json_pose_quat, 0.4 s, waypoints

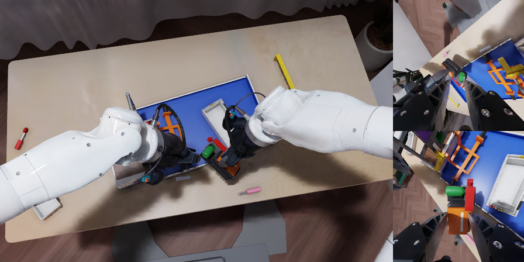R 370 -97 129, -12 45 -88, 66 -63 -41, 41. L 376 -1 196, -1 -54 -84, 48 73 -48, 25. Camera 172 15 999, 31 -4 -95, -14 -99 0
{"right": {"position": [0.370, -0.097, 0.129], "rotation": [0.238, -0.903, -0.357, -0.028], "gripper": 0.041}, "left": {"position": [0.376, -0.001, 0.196], "rotation": [0.063, 0.239, 0.929, -0.275], "gripper": 0.025}}

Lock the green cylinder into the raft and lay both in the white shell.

{"right": {"position": [0.381, -0.097, 0.129], "rotation": [0.189, -0.868, -0.456, -0.059], "gripper": 0.000}, "left": {"position": [0.387, 0.038, 0.222], "rotation": [0.063, 0.241, 0.928, -0.278], "gripper": 0.024}}
